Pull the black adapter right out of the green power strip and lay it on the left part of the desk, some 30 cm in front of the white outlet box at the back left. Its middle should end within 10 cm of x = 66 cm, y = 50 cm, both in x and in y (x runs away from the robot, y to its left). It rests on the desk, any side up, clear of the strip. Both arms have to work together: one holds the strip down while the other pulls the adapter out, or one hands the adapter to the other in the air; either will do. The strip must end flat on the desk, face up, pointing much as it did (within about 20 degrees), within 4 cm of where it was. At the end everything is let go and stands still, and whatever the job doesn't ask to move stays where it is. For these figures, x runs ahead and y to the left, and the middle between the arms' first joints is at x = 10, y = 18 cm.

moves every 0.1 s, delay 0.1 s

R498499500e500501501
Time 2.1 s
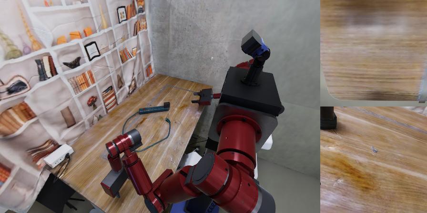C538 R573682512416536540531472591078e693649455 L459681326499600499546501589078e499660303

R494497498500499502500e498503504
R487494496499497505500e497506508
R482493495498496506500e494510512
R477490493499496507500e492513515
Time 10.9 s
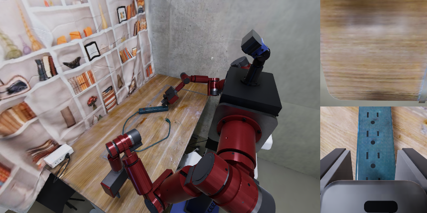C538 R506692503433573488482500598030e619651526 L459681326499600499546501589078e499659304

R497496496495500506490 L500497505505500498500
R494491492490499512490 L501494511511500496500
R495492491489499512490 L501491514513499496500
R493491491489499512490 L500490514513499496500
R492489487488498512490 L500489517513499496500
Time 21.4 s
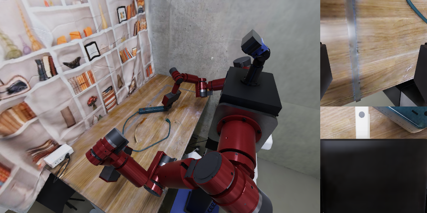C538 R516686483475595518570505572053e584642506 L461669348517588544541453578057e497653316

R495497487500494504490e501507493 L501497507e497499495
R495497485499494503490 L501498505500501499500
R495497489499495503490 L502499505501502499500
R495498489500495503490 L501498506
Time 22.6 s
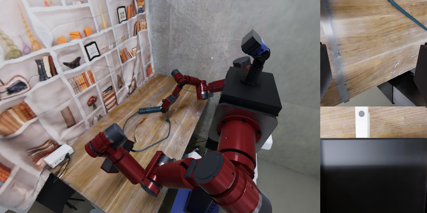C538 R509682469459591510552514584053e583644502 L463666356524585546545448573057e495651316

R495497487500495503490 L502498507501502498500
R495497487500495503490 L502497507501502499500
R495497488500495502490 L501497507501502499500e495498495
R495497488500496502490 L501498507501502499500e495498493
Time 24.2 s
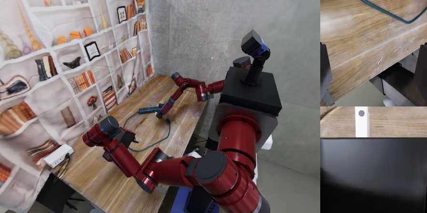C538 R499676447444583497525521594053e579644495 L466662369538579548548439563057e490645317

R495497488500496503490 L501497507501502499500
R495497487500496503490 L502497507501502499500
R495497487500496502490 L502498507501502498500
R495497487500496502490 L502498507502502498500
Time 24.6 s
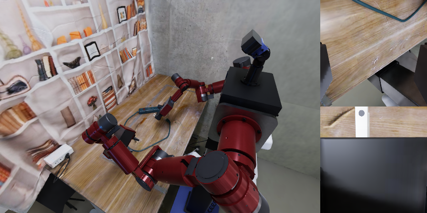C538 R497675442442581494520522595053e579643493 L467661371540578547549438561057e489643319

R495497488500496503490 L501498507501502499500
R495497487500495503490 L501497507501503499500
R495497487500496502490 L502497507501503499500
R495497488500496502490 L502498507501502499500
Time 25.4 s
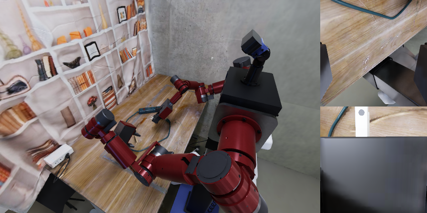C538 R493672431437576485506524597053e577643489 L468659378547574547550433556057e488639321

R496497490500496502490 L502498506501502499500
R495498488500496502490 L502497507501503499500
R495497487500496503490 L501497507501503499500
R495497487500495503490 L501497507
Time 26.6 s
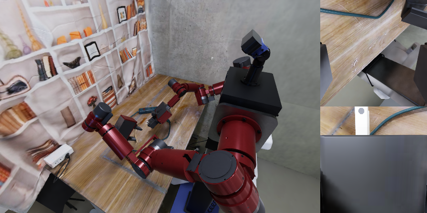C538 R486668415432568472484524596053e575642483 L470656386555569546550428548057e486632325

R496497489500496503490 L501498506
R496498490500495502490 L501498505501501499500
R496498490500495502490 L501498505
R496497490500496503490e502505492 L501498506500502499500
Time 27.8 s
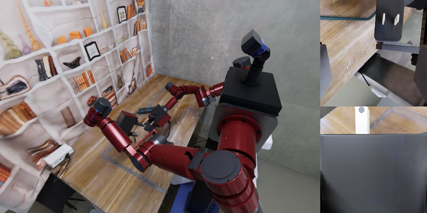C538 R481666405431560460467522592053e575643478 L472655392559567545550426544057e485626328

R499499495500497502490e502504493 L500499502
R499500496e503505493 L501499502
R499499496500499500490 L501499502
R499499497500498501490 L500500502
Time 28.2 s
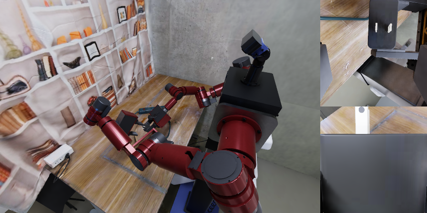C538 R481666403431559458463522591053e576644477 L472654393560566545550425544057e484625329

R499499497 L500500502
R499500498500499501490 L500499501501501500500
R499499497 L500499501
R500500498500499500490
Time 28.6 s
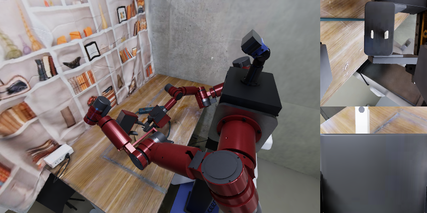C538 R480665402431558457461521590053e576644476 L472654394560566545550425543057e484624329

R500499498500498501490 L501500501
R499499498 L501500501
R499500498e501503494 L500500501
R499499497500499501490e502503494 L500499501
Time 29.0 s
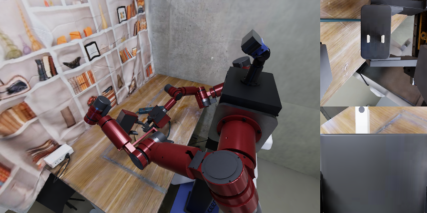C538 R480665401431558456460520589053e576644476 L472654394560566545550425543057e484624329

R500499496 L500499501
R500500498500498500490 L500500502
R499500498
R499499499 L501499501
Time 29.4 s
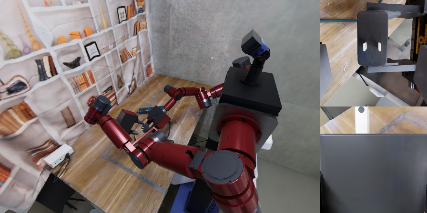C538 R480665400432557454458521588053e576645474 L472654395560566545550425543057e484623329

Le497498496
Le496498496
L499502498
hold
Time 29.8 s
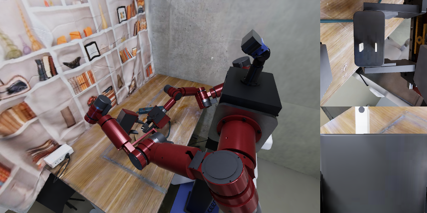C538 R480665400432557454458521588053e576644474 L472653395560566545550425543057e484623328

hold
hold
hold
hold
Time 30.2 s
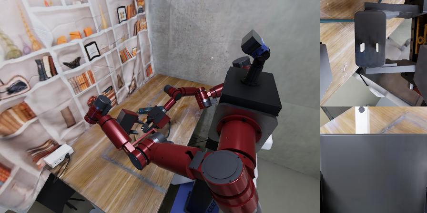C538 R480665400432557454458521588053e576644474 L472654395560566545550425543057e484623329

hold
L503504503
L507508505500501499500
L509509505
L509509506
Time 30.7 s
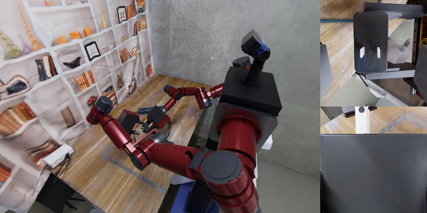C538 R480665400432557454458521588053e576644474 L474656396561566545550425542057e485625329

L509510506
L509510506
L505506503
L505506503
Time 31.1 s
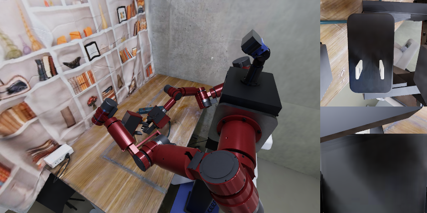C538 R480665400432557454458521588053e576644474 L477659399561566544550425542057e487629330

L507508505
L509509506
L509510506
L505506503500500499460
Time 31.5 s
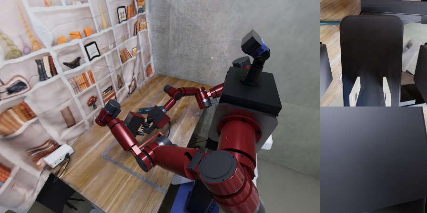C538 R480665400432557454458521588053e576644474 L480663401561566545550425542057e489632331

L502501501500500499460
L500500500500500500461
L500500500500500500472
L500500500500500500472
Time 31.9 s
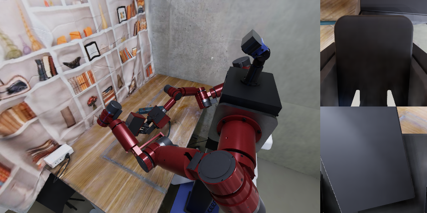C538 R480665400432557454458521588053e576644474 L481664401562565544550424542029e489633331

L500500500500500500472
R500500500500500501527
R500500500500500501527
R500501500500500500519
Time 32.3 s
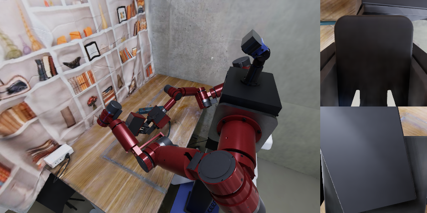C538 R480664400432556454457520588078e576645474 L481664401562565544550424542029e489633331

hold
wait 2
R503498502 L499499499
R505496504 L498498499
R506494505 L496496498
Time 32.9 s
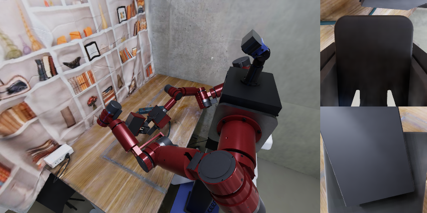C538 R480664400432556454457520588079e576645475 L481664401562565544550424542029e489632331

R507494505 L495495497
R505495504 L496495497
R505496504 L495496497
R505496504e503505500 L494496496
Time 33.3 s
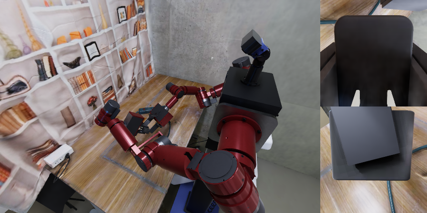C538 R483661402432556454457520588079e577646477 L479662400562565544550424542029e488630331

R504496504e503504499 L494496496
R504496502 L495497497
R504497502 L495497497
R504497503 L495498497
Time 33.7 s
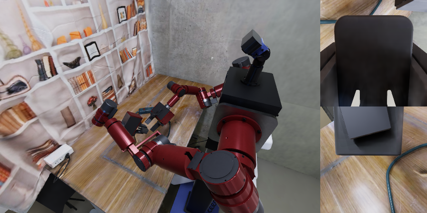C538 R485660403432556454457520588079e578647478 L477660398562565544550424542029e486628330

R503497503 L496499498
R502497502 L496499498
R502498502 L496499498
R502498502 L497499498
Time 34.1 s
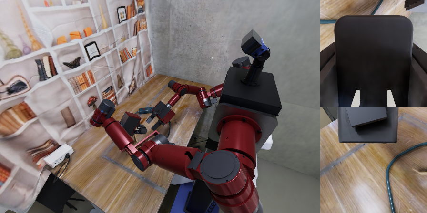C538 R486659404432556454457520588079e578647479 L475660397562565544550424542029e486627329

R502498501 L497499498
R502499501 L497499499
R501499502 L498499499
R501499502 L498499499
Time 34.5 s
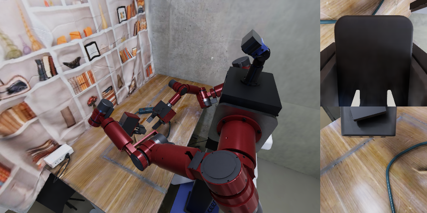C538 R487658405432556454457520588079e579648479 L474660397562565544550424542029e485625329

R501498501 L498500499
R501498501 L498500499
R502499501 L497500498
R502499501 L497499498
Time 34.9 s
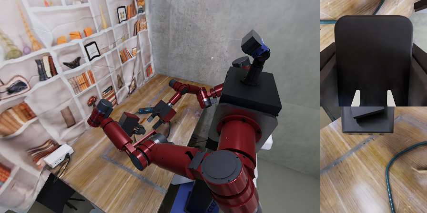C538 R488657405432556454457520588079e579648480 L473660396562565544550424542029e484624329

R501499501 L498499499
R501498502 L498500499
R501498502 L498500499
R501499501 L498499499
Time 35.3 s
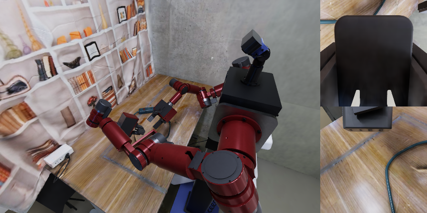C538 R489657406432557454457520588079e579648480 L472660396562565544550424542029e484623328

R502499501 L498499499
hold
hold
hold
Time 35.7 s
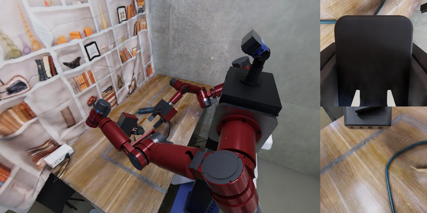C538 R489657406432556454457520588079e579648481 L472660395562565544550424542029e483625327

hold
L489513497500499506490e499506496
L462545486498499521490e498518485
L435576468494502537490e497529474
L423586454491509546490e499536466
L428577451489518546490e501534464
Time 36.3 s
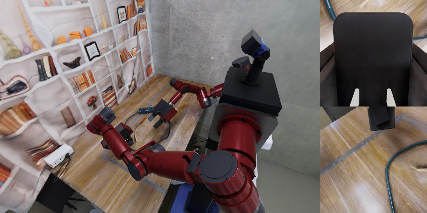C538 R489657406432556454457520588079e579648481 L446686384522590538583463542029e483633319

L448556460490521537490e503528469
L472533476493515522490e503518479
L493513491497506507490e501506492
L500503497
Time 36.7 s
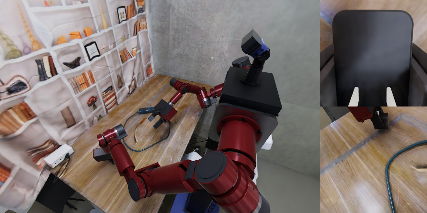C538 R489657406432556454457520588079e579648481 L431702374494596527597500524029e484642309

hold
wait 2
L500504500
L500507500
L500506500
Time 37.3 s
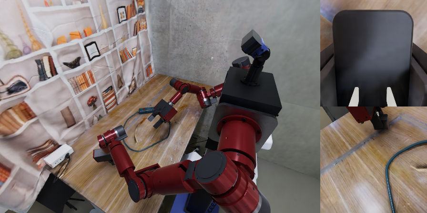C538 R489657406432556454457520588079e579648481 L431703373494596527597500524029e484642309

L501504500
L501503500
L500502500
L500501500500500500514
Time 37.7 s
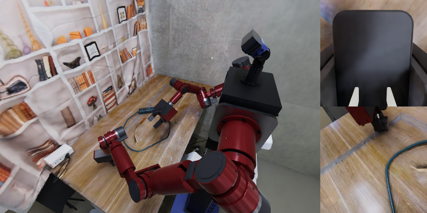C538 R489657406432556454457520588079e579648481 L431705373494596526597500524029e484643309

L500500500500500500514
L500500500500500500509
hold
hold
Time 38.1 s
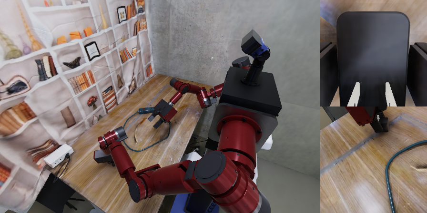C538 R489657406432556454457520588079e579648481 L431705373494596526597500524044e484643309

hold
L500494499500500500534
L501488498500500500534
L501479496500499500518
L500471494
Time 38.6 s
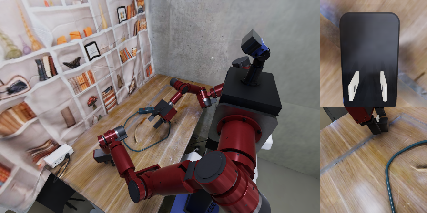C538 R489657406432556454457520588079e579648481 L432701373494596526597500523078e484642308

L500465493
L500461493
L499468495
L499474496
